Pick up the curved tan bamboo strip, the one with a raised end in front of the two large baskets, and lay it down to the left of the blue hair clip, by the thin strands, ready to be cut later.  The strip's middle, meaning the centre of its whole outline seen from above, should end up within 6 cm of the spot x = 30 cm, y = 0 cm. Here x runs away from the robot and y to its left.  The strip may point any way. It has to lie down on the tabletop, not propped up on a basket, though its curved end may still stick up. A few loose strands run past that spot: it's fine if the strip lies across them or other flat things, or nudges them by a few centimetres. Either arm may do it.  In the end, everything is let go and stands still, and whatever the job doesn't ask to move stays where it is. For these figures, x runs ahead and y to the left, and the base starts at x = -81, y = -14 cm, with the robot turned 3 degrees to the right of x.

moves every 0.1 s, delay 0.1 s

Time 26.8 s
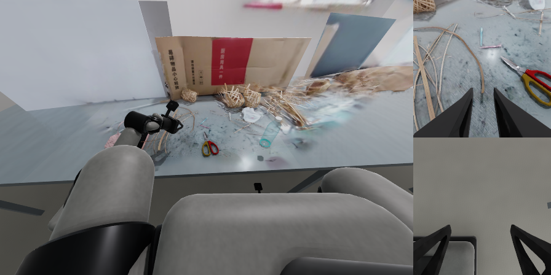C546 R587724318499582557600500501089e573613241 L469605371543564564583500444030e431589261

done
